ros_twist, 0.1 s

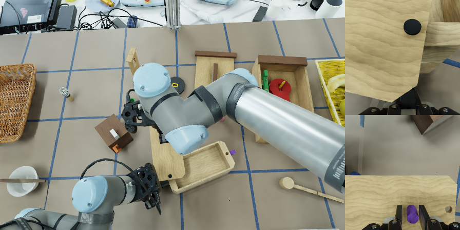R 429 49 129, 0 0 -100, 99 13 0, 26. L 271 79 22, 15 -43 -89, -95 -33 0, 17. Camera 174 -3 817, 41 3 -91, -3 -100 -4

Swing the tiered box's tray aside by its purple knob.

right_twist: {linear: {x: -0.001, y: 0.000, z: 0.013}, angular: {x: 0.00, y: 0.00, z: 0.00}}
right_gripper: {position: 0.026}
left_twist: {linear: {x: 0.000, y: 0.000, z: 0.000}, angular: {x: 0.00, y: 0.00, z: 0.00}}
left_gripper: {position: 0.000}
